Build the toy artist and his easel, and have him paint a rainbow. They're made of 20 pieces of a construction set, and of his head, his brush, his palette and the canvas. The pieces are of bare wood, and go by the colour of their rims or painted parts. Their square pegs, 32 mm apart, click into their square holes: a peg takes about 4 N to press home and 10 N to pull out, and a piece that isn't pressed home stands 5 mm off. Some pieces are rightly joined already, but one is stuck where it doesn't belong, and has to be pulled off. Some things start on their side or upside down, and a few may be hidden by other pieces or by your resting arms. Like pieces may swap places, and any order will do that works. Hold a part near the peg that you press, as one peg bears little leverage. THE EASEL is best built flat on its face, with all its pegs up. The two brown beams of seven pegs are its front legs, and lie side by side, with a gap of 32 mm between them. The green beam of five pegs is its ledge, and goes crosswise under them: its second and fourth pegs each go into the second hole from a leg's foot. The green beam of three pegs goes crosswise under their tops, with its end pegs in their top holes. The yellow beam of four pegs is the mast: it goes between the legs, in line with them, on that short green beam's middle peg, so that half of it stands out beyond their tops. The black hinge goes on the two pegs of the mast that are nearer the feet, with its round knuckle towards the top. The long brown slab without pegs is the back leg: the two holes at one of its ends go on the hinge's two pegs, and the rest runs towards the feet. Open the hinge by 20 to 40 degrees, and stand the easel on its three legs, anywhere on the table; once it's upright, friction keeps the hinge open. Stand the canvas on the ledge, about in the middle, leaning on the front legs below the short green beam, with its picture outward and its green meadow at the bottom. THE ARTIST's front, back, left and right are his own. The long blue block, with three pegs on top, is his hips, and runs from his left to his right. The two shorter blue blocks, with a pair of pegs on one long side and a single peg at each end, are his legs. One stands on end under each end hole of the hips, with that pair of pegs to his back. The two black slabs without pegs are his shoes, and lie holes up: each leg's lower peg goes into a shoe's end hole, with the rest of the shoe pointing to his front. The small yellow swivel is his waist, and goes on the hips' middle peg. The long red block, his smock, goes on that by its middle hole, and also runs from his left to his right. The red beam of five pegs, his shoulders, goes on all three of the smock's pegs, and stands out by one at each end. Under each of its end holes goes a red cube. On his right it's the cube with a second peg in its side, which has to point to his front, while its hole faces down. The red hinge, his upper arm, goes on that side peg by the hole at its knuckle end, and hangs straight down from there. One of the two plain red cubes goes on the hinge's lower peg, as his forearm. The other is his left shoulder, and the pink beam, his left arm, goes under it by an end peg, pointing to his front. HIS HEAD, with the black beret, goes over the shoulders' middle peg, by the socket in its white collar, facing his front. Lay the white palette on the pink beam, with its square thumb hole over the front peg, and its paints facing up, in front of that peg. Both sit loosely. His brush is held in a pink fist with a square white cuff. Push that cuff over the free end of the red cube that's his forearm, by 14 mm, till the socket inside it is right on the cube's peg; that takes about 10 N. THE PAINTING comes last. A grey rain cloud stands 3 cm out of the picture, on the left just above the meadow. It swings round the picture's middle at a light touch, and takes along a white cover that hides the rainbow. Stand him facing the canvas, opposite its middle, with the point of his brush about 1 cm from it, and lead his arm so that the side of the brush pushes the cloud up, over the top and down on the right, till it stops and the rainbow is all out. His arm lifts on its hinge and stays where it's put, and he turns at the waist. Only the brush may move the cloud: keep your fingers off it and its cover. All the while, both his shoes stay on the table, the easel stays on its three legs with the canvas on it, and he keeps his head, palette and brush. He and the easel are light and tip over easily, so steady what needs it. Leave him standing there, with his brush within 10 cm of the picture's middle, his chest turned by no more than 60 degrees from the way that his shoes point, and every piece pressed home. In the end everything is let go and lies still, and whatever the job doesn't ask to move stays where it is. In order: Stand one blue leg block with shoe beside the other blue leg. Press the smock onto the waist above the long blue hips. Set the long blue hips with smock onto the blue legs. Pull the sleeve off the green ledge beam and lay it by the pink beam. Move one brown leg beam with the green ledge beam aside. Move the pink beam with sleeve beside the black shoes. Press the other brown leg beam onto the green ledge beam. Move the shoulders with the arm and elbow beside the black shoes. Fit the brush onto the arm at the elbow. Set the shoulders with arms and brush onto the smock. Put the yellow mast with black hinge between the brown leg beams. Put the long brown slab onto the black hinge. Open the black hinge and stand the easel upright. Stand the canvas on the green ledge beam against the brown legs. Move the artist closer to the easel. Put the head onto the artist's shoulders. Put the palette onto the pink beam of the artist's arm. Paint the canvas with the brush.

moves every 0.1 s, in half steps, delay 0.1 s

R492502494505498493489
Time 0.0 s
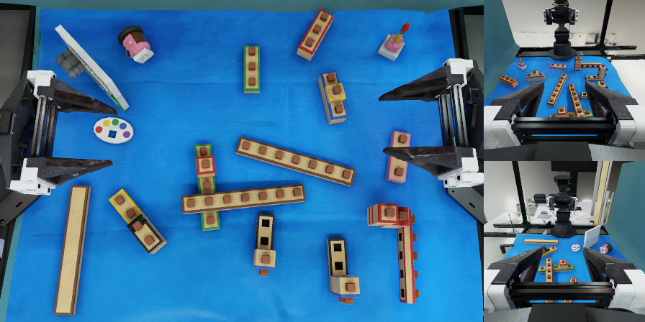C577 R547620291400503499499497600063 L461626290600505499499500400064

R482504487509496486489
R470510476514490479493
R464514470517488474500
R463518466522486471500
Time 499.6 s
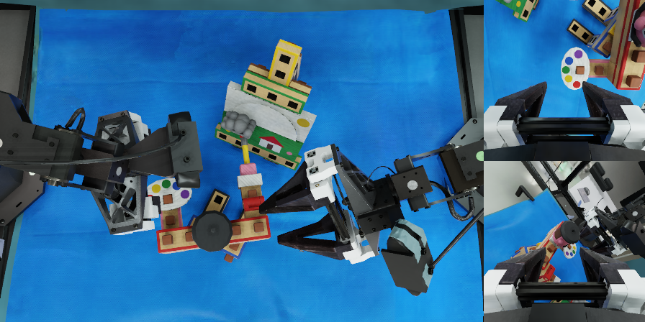C577 R512629260410537476456431558052 L472652282525596509518504402055

R488488478500510524500 L522484553512494472500
R489488488502516526500 L524482562514494468500
R490486493509518530500 L528480578519494461500
R496492501515522525500 L525474580520496460500
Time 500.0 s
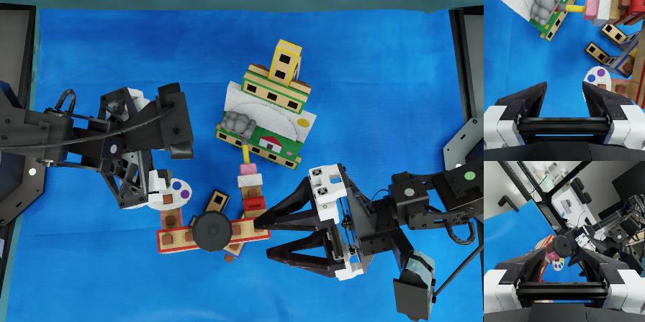C577 R510625256404521481472422556052 L476651293540590518523509403055

R498496510518524522500 L522474575521500461500
R505504517519526518500 L517472569520502463500
R510508523521528514500 L514472563521506461500
R516512526522530509500 L509472554520510463500
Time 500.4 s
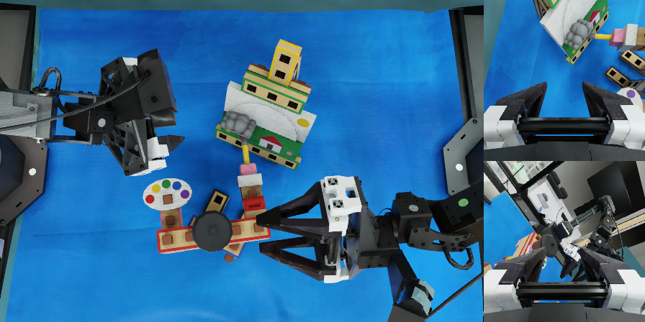C577 R509624258400508498492413549052 L480649306558577527525515404055

R517514528522530507500 L504474545521514464500
R520516528522530504500 L499474534520516465500
R523518531525530501500 L495478524518520467500
R527520529526528498500 L488482508517526471500
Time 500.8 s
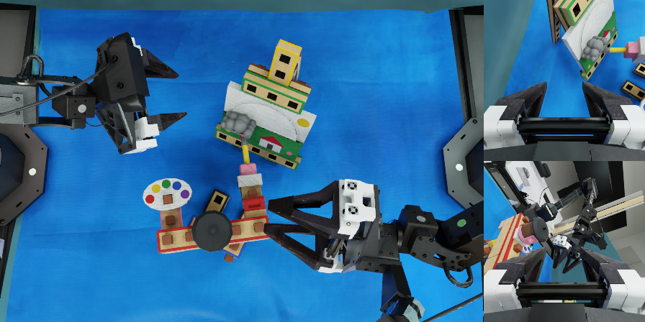C577 R512625263402503517504407536052 L480646313574560530521521405055

R530520530526528495500 L482488498515528472500
R531526528526528493500 L477492483512532475500
R534532528527528491500 L470498473511534476500
R533550527526526490500 L463506457508538482500
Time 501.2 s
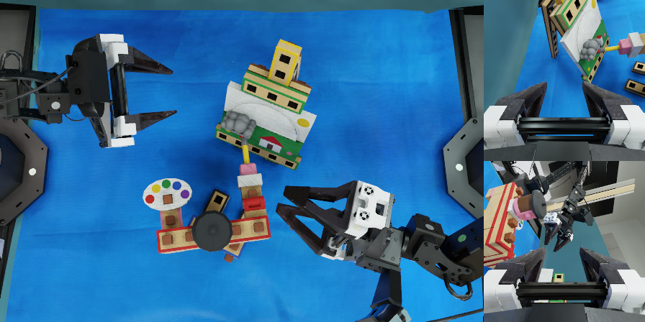C577 R516629268407501535506402520052 L476645312587545520509527404055

R532562525526526490500 L458516449506540486500
R523576517522520491500 L461518449505534490500
R518582508516512494500 L465516453500528492500
R511576503510506496500 L471514459499522496500
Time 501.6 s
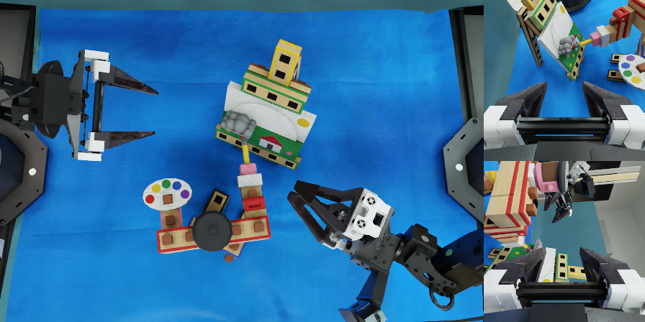C577 R521640272413501549503400506052 L469648304593537502490530405055

R510578502 L478510474500516497500
R507576502 L487506482499510499500
R507568499 L491504487497506500500
R507548499 L495502491
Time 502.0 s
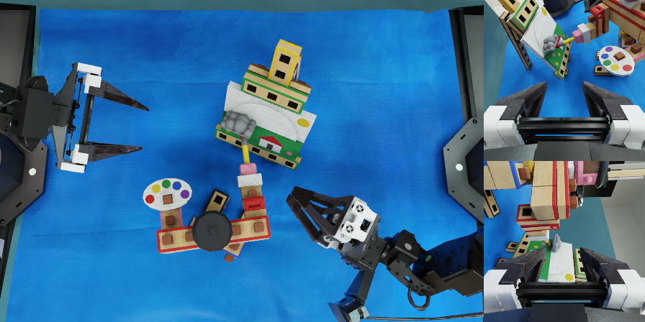C577 R522653273415500552501400503052 L466650299593536493481530407055

R498536504
R494530505504496499500
R491528511
R491522514
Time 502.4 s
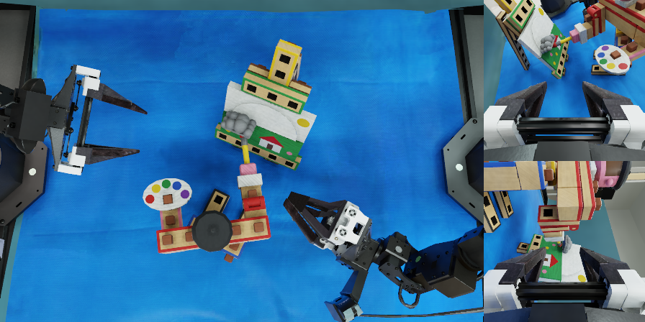C577 R521660273414500551501400502052 L465650298593536492480530407055

R492516515503498500500
R493508510
R491506508
R490504512501500501500
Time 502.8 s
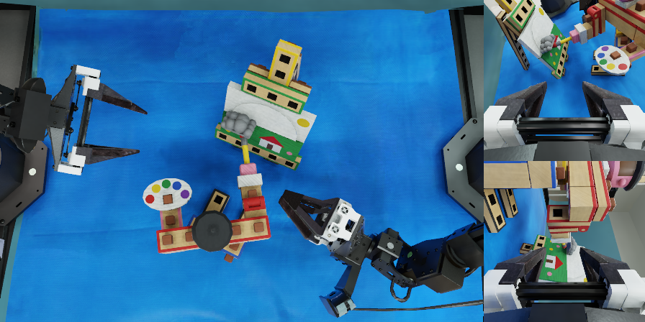C577 R520663274413500550500400500052 L465650298593536492481529406055

R487504512503500500500
R487502509
R491500508
R496500504
